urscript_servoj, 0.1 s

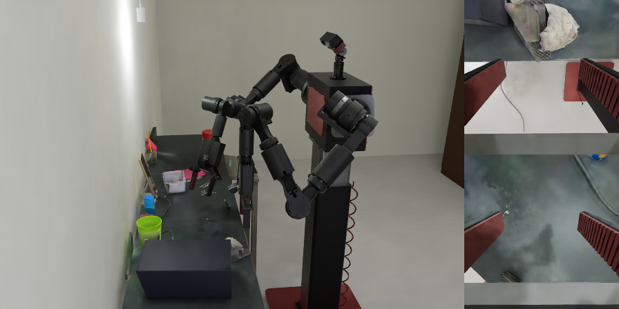R joints -26 103 74 -58 18 84 9, 518 155 83, 31 30 -90, 69 -73 -1, 86. L joints 50 71 -95 -113 -47 143 -49, 376 471 121, 1 2 -100, -1 -100 -2, 86. Camera 548 1776 839, -9 -93 -34, -100 10 0
servoj([-0.4557, 1.7988, 1.2944, -1.0197, 0.3180, 1.4711, 0.1587]) # right
rq_move(0) # right
servoj([0.8645, 1.2447, -1.6567, -1.9768, -0.8255, 2.4988, -0.8482]) # left
rq_move(0) # left

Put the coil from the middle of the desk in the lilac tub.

servoj([-0.3787, 1.8671, 1.2868, -0.7937, 0.3595, 1.3219, 0.0240]) # right
